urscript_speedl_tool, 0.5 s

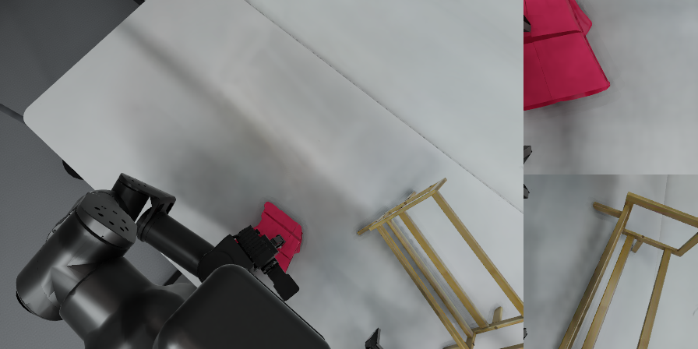R 332 908 -194, 34 60 73, 90 1 -43, 107. L 5 991 -7, 9 99 -8, -78 2 -63, 97. Camera 1052, 0 98 22, 100 0 0

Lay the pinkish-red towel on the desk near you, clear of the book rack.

speedl(in_tool([0.000, 0.000, 0.000, 0.00, 0.00, 0.00]), a=5) # right
rq_move(0) # right
speedl(in_tool([-0.050, -0.020, -0.155, 0.03, 0.03, -0.06]), a=5) # left
rq_move(21) # left
